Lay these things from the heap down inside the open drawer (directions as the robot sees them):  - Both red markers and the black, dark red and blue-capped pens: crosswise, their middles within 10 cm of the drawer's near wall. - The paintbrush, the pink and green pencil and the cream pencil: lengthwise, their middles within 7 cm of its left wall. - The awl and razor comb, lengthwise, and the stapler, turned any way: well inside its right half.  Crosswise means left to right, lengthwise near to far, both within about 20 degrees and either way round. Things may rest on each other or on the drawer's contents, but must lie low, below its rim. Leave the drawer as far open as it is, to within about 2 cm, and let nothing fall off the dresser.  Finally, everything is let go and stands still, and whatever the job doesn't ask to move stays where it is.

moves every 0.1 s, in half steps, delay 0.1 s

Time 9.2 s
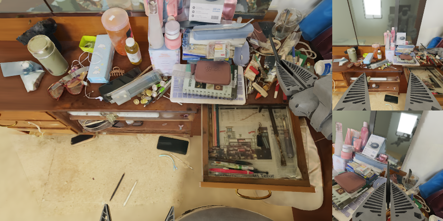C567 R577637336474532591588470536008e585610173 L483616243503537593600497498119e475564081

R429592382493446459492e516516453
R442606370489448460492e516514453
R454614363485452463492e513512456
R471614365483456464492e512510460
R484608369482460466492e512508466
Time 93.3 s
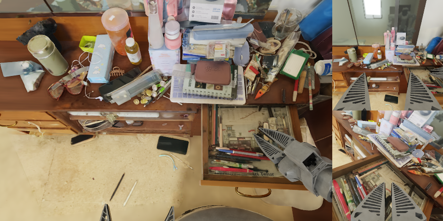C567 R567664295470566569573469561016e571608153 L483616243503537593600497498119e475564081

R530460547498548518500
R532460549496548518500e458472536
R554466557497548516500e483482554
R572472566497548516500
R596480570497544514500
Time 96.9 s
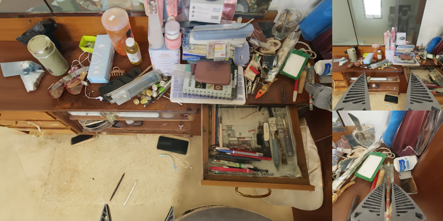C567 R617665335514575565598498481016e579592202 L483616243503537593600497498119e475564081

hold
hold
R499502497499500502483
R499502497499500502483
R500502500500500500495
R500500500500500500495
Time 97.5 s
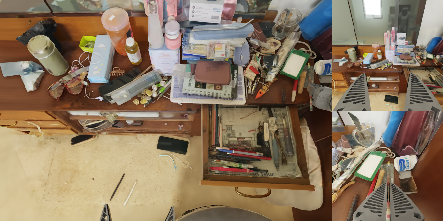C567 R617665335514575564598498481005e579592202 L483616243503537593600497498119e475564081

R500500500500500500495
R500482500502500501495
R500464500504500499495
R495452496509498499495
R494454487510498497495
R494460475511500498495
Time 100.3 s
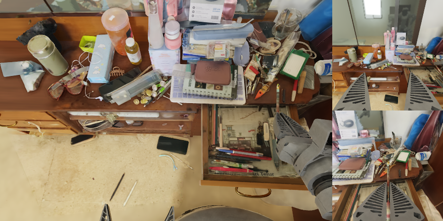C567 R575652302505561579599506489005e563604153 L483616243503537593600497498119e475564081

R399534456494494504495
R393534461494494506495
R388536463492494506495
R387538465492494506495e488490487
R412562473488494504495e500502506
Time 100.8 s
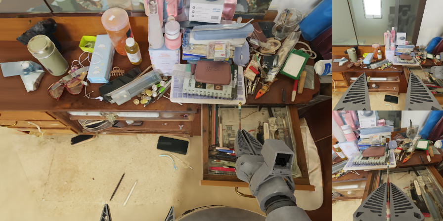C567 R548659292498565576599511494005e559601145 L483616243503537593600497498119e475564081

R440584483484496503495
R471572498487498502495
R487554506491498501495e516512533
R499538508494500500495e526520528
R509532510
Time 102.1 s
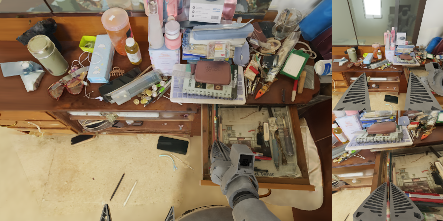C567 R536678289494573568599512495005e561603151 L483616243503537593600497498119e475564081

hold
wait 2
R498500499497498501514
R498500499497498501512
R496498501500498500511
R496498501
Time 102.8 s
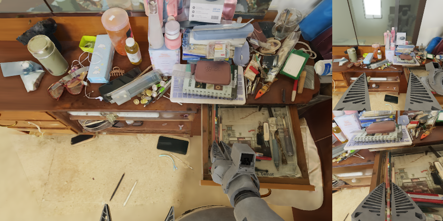C567 R537678290494574567599512495015e562603151 L483616243503537593600497498119e475564081

hold
hold
R510460514510506495500
R521418531518514489500
R561420543515518486500
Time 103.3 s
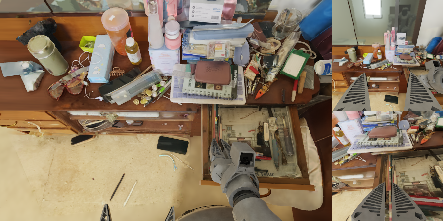C567 R537673292496570571599511495015e562603152 L483616243503537593600497498119e475564081

R585440549508516488500e519512532
R606452554502516488500e529516550
R611458558500514487500
R607460556500514489500
R604460555500514489500
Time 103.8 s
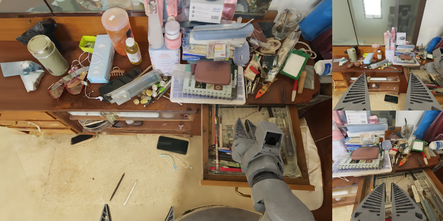C567 R557660304511567574598502483015e564604159 L483616243503537593600497498119e475564081

R604464553497514490500e529502569
R607470550497514490500e534500571
R620480550496514488500
R616490545493514489500
R615496542493512491500
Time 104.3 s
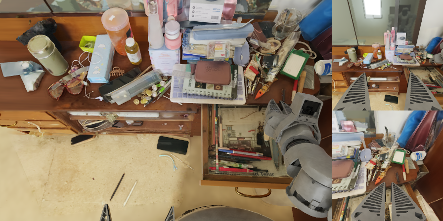C567 R582654316524568570596495472015e570603175 L483616243503537593600497498119e475564081

R615496540492512493500
R569496526495508496500
R519494513
hold
hold
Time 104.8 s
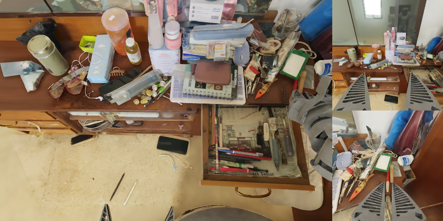C567 R599654322531569565594489466015e574601186 L483616243503537593600497498119e475564081

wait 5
R507514509497500508500
R512528519493500514500
R510532525495500515500
R506528525496500511500
R505524517497500508500
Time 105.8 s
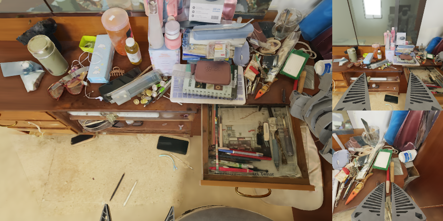C567 R601660325525575562594496466015e576599190 L483616243503537593600497498119e475564081

R502518511e526506509
R500514506e525510500
R514510503
R510510501
R504510501
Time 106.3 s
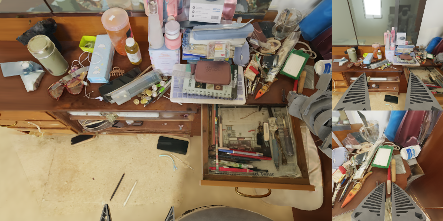C567 R602664327523576561594499466015e580599193 L483616243503537593600497498119e475564081

R501506503
hold
hold
hold
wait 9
R497502501500500500484
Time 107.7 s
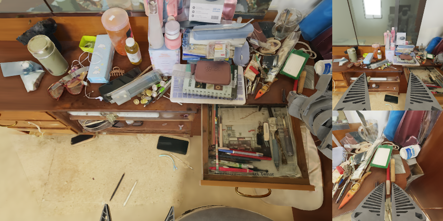C567 R602665327524576561594498466015e581599193 L483616243503537593600497498119e475564081

R497502501500500500484
R498502499500498500492
R498502499500498500492
R496502499500500500492
R491500484
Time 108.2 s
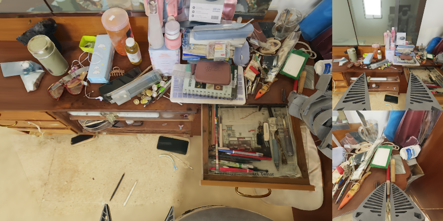C567 R602665327523576561594498466008e581599192 L483616243503537593600497498119e475564081

R488500468
R491502459
R490502456
R490502456
R490502456
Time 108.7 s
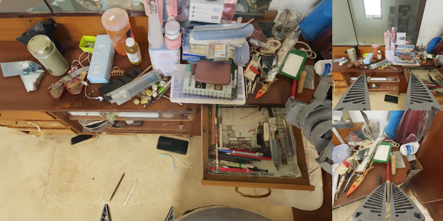C567 R598665320523575562594499466008e578602186 L483616243503537593600497498119e475564081

R492502457
R489502458e499516461
R489502458e499516461
R496502458
R499488468501500498492
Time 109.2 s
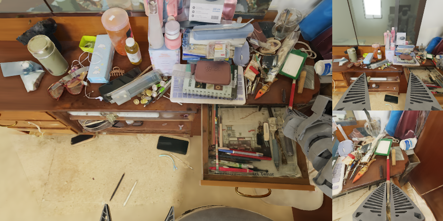C567 R595664311523575562594499466008e577605178 L483616243503537593600497498119e475564081

R497474478503500497492
R502464488508502496492
R505464493508502496492
R510460495510502495492
R513458498513502492492
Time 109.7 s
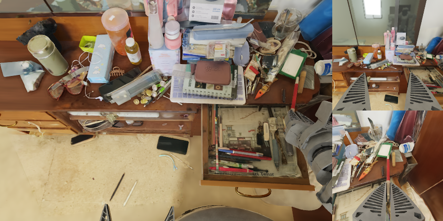C567 R593657308523572566594500467008e575607172 L483616243503537593600497498119e475564081

R516476497508502494492
R514494496
R511498498e492498499
R511498498
R505500498
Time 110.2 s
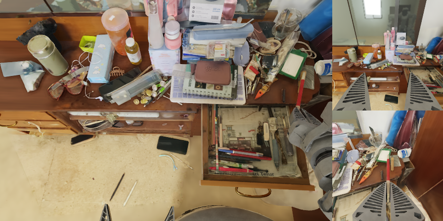C567 R594653307525568569594499467008e576608169 L483616243503537593600497498119e475564081

R506500500
R506500500
R504500499
hold
hold
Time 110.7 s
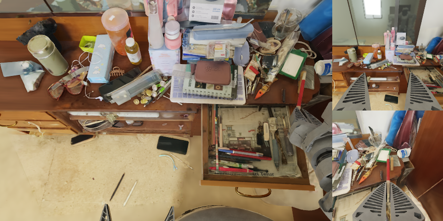C567 R594653307525568569594499466008e575608169 L483616243503537593600497498119e475564081

hold
hold
R499500502e498500499
R504498508503500499492e500500500
R505494515506500500492e501502498
R511488523510500501492e504502495
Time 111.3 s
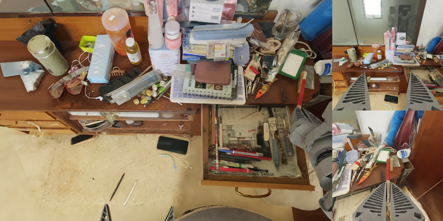C567 R595652308526567569594499466008e575608169 L483616243503537593600497498119e475564081

R515486529514500503492e506504494
R519480536516498501492e509504493
R522474541519496500492e509506493
R523464544523494500492e510506491
R520458545524492498492e510506489
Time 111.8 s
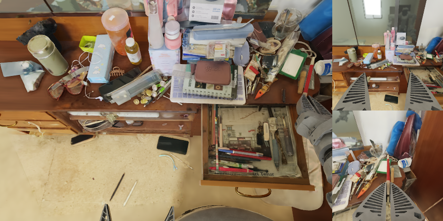C567 R599647317523557579595505469008e577609167 L483616243503537593600497498119e475564081

R518450545525488494492e510506489
R515442543528484493492e513508488
R508438539527480488492e513508486
R497438533527476484492e513508486
R483438524526472481492e513508486
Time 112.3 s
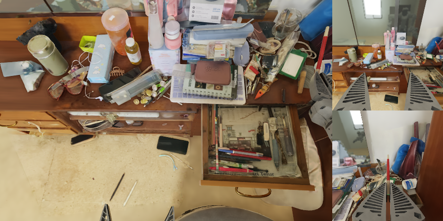C567 R602632328514536592599504484008e580610165 L483616243503537593600497498119e475564081

R470444513523468476492e514508484
R457454502520464473492e514508484
R442470490517460470492e514508484
R431488478512458466492e516506484
R423510465508456465492e516506484
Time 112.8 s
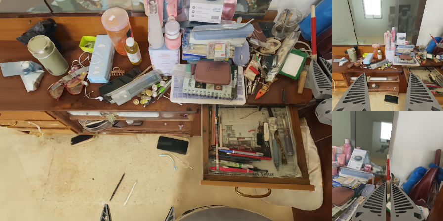C567 R591621329490519598597481514008e583612161 L483616243503537593600497498119e475564081

R422532451502454463492e516506484
R422554439497454461492e516506484
R428572428492454461492e514506484
R438590417489454460493e513504486
R451604409486456461493e513504486
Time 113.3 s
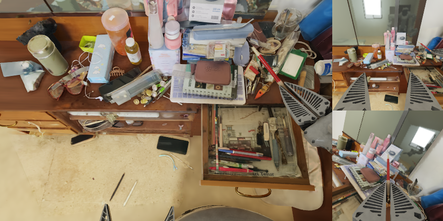C567 R573633314459529586572453550008e586613157 L483616243503537593600497498119e475564081

R464610403483460462493e512504485
R478612399481464464493e512504485
R491606399478466467493e511504487
R504598402479470469493e512502491
R512586411482474473493e510502491
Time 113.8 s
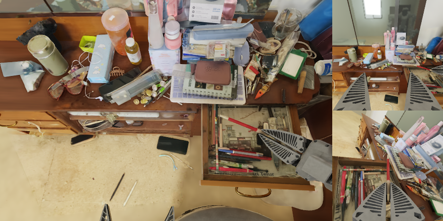C567 R567660290448557563535447577008e589614154 L483616243503537593600497498119e475564081

R515576421483478477493e507502492
R517560434485482482493e506502494
R513542451489488488493e506502496
R508526471494492492493e503500497
R503512486498496495493e501500498
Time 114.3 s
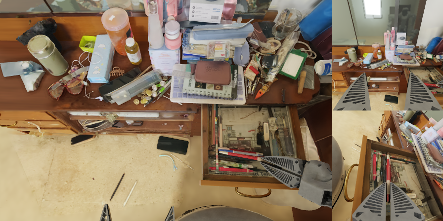C567 R570675274450573547514453587008e591615153 L483616243503537593600497498119e475564081

R501504496
hold
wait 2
R498500499500498500519
R498500499500498500519
R496498501502500501516
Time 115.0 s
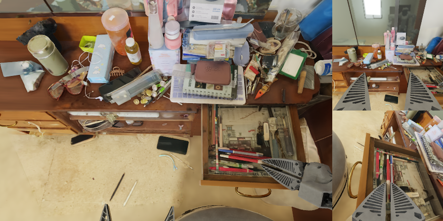C567 R571677272451574546512454588016e591615153 L483616243503537593600497498119e475564081

R495496502
R497498501
hold
hold
R496484511499520508500
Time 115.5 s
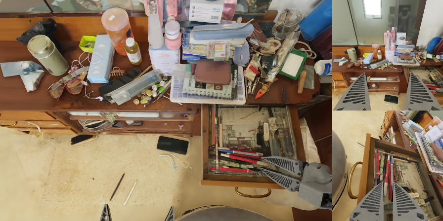C567 R571676272451574546512453588024e590614152 L483616243503537593600497498119e475564081

R495468520497538514500
R499466527497548516500e452488456
R501466532498550518500e461488459
R519476536497550516500
R523476544497550516500
